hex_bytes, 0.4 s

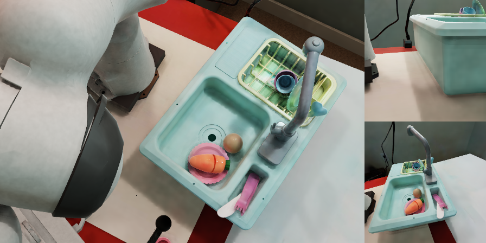R -225 770 54, 71 27 65, 68 -1 -73, 59. Camera 828, 0 96 28, 100 0 0

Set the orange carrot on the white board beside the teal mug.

8BF81F7707EF7C98263FB
